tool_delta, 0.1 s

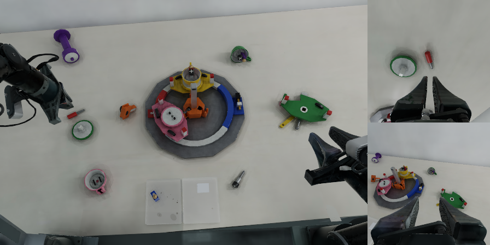R 248 472 192, -28 42 86, 95 2 30, 37. L -344 619 361, 15 98 14, -32 -8 94, 12. Camera 695, -4 90 43, 100 4 0

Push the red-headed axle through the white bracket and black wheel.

R500500500500500500499 L514496501502495485499
